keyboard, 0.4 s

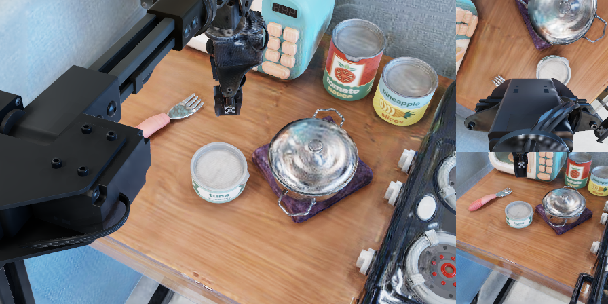R -2 460 384, 4 100 4, 8 3 -100, 39. Camera 582, 0 83 55, 100 0 0

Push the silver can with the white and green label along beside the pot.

> a29 f39 s8 k1 e33 j2 x1
